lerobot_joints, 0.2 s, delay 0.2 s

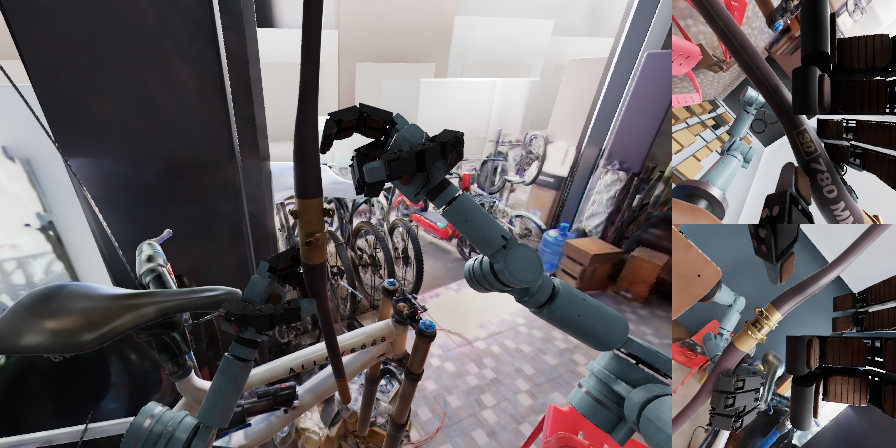R joints 155 -67 37 91 -65 -16 4, 411 -134 1604, -40 89 -23, -87 -45 -23, 69, tips -74 -66 114, -91 -146 119, -67 -157 116, -14 -82 61, 5 -92 53. L joints -111 -106 -65 69 21 36 78, 388 -82 1414, -59 -81 0, 76 -56 32, 28, tips -72 79 103, -75 123 111, -47 120 105, -12 82 60, 8 92 53. Torso joints 371. Base. Head -15 25. Camera 43 -13 1697, 87 -23 -44, -26 -96 -1
{"right_j1.pos": 155.1, "right_j2.pos": -67.0, "right_j3.pos": 36.9, "right_j4.pos": 91.1, "right_j5.pos": -65.0, "right_j6.pos": -16.4, "right_j7.pos": 4.4, "right_grip.pos": 48, "right_thumb_x.pos": -74.3, "right_thumb_y.pos": -65.5, "right_thumb_z.pos": 113.9, "right_index_x.pos": -91.0, "right_index_y.pos": -146.3, "right_index_z.pos": 119.0, "right_middle_x.pos": -67.2, "right_middle_y.pos": -157.4, "right_middle_z.pos": 116.2, "right_ring_x.pos": -14.1, "right_ring_y.pos": -81.5, "right_ring_z.pos": 61.5, "right_little_x.pos": 5.4, "right_little_y.pos": -92.0, "right_little_z.pos": 53.4, "left_j1.pos": -111.5, "left_j2.pos": -105.6, "left_j3.pos": -65.1, "left_j4.pos": 69.3, "left_j5.pos": 21.4, "left_j6.pos": 36.2, "left_j7.pos": 77.7, "left_grip.pos": 19, "left_thumb_x.pos": -72.4, "left_thumb_y.pos": 79.4, "left_thumb_z.pos": 103.2, "left_index_x.pos": -75.4, "left_index_y.pos": 123.3, "left_index_z.pos": 111.5, "left_middle_x.pos": -47.3, "left_middle_y.pos": 120.1, "left_middle_z.pos": 105.0, "left_ring_x.pos": -12.0, "left_ring_y.pos": 81.8, "left_ring_z.pos": 59.9, "left_little_x.pos": 8.2, "left_little_y.pos": 91.7, "left_little_z.pos": 52.8, "t1.pos": 371.1, "forward.pos": 0.0, "left.pos": 0.0, "turn_left.pos": 0.0, "pan.pos": -15.0, "tilt.pos": 25.2}

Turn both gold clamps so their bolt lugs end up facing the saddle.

{"right_j1.pos": 159.9, "right_j2.pos": -68.9, "right_j3.pos": 38.5, "right_j4.pos": 81.3, "right_j5.pos": -57.6, "right_j6.pos": -2.4, "right_j7.pos": 12.4, "right_grip.pos": 50, "right_thumb_x.pos": -73.9, "right_thumb_y.pos": -65.7, "right_thumb_z.pos": 113.7, "right_index_x.pos": -90.9, "right_index_y.pos": -146.2, "right_index_z.pos": 119.0, "right_middle_x.pos": -67.1, "right_middle_y.pos": -157.3, "right_middle_z.pos": 116.2, "right_ring_x.pos": -14.1, "right_ring_y.pos": -81.2, "right_ring_z.pos": 60.6, "right_little_x.pos": 5.4, "right_little_y.pos": -91.8, "right_little_z.pos": 52.8, "left_j1.pos": -111.5, "left_j2.pos": -105.6, "left_j3.pos": -65.1, "left_j4.pos": 69.3, "left_j5.pos": 21.4, "left_j6.pos": 36.2, "left_j7.pos": 77.7, "left_grip.pos": 0, "left_thumb_x.pos": -72.9, "left_thumb_y.pos": 80.0, "left_thumb_z.pos": 102.8, "left_index_x.pos": -75.5, "left_index_y.pos": 123.4, "left_index_z.pos": 111.5, "left_middle_x.pos": -47.5, "left_middle_y.pos": 120.5, "left_middle_z.pos": 105.2, "left_ring_x.pos": -12.0, "left_ring_y.pos": 81.8, "left_ring_z.pos": 59.9, "left_little_x.pos": 8.2, "left_little_y.pos": 91.9, "left_little_z.pos": 53.4, "t1.pos": 371.1, "forward.pos": 0.0, "left.pos": 0.0, "turn_left.pos": 0.0, "pan.pos": -15.0, "tilt.pos": 25.2}
